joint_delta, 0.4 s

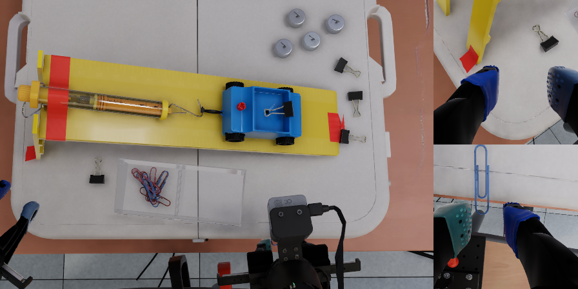R joints -15 20 -30 90 18 -23 -32, 167 -103 14, 36 4 -93, 12 -99 0, 21. L joints 19 -46 10 89 -27 -24 -1, 222 217 94, 61 -41 -68, -56 -83 0, 37. Camera 204 -35 638, 16 3 -99, 1 -100 -2

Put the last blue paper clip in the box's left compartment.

R510491500476506511512499
